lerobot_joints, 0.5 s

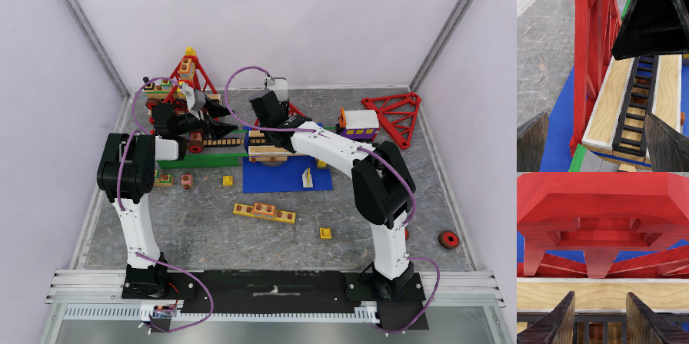R joints 40 119 94 -14 34 24, 471 -14 145, 85 0 -52, 0 -100 -1, 32. L joints -3 123 66 74 71 -15, 464 114 165, 25 -96 9, -97 -26 0, 60. Camera -110 4 850, 49 3 -87, 1 -100 -3
{"right_j1.pos": 39.7, "right_j2.pos": 118.7, "right_j3.pos": 94.0, "right_j4.pos": -14.1, "right_j5.pos": 33.5, "right_j6.pos": 23.9, "right_grip.pos": 37, "left_j1.pos": -3.2, "left_j2.pos": 123.3, "left_j3.pos": 66.3, "left_j4.pos": 74.0, "left_j5.pos": 71.0, "left_j6.pos": -15.4, "left_grip.pos": 69}

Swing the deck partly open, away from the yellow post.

{"right_j1.pos": 40.4, "right_j2.pos": 111.3, "right_j3.pos": 86.7, "right_j4.pos": -18.2, "right_j5.pos": 34.6, "right_j6.pos": 28.0, "right_grip.pos": 29, "left_j1.pos": -3.2, "left_j2.pos": 123.3, "left_j3.pos": 66.3, "left_j4.pos": 74.0, "left_j5.pos": 71.0, "left_j6.pos": -15.4, "left_grip.pos": 70}
